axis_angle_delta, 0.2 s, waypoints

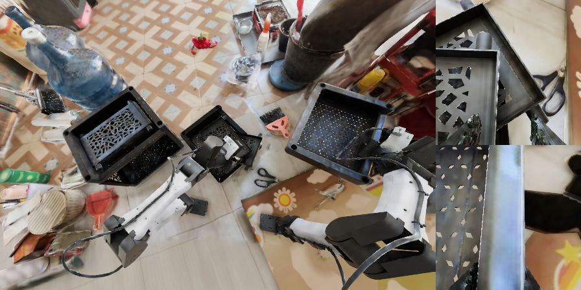R 380 -493 181, 66 -22 -72, -32 -95 0, 30. L 248 20 166, 38 -65 -66, -69 -67 27, 39. Camera 89 16 777, 31 15 -94, 19 -98 -10

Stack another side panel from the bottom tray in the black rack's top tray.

right position: 0.0 0.0 0.0; rotation: -0.24 0.71 0.67 0.1; gripper: 0.0
left position: 0.3 -0.3 -1.9; rotation: -0.31 -0.87 -0.38 1.3; gripper: 3.9
